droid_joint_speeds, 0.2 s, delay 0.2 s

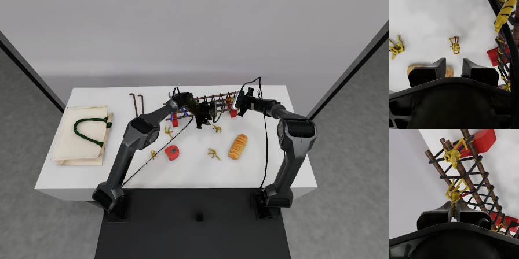R joints -7 116 -67 -93 -30 22, 496 -225 187, 67 44 -59, -74 37 -57, 6. L joints -35 142 -116 -30 52 85, 408 -84 123, 5 -52 -85, 96 -20 18, 26. Camera -161 3 1003, 51 -1 -86, -1 -100 1

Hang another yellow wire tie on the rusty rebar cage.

[0.00, 0.00, 0.00, 0.00, 0.00, 0.00, 0.99, -0.04, 0.10, -0.12, 0.10, 0.01, 0.27, 0.75]
